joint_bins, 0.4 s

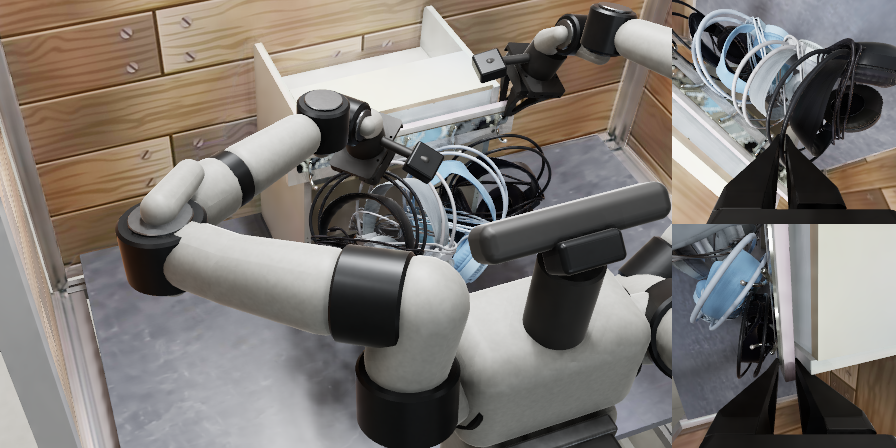R joints 38 136 61 -100 53 12 -62, 541 -269 374, 25 26 -93, 97 -5 24, 19. L joints -76 45 -68 -113 -8 9 -63, 448 -3 382, 22 -27 -94, -61 71 -35, 6. Camera -433 366 1235, 67 -23 -71, -33 -94 0

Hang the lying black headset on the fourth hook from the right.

128 128 128 128 128 128 128 25 129 119 132 140 128 124 121 0
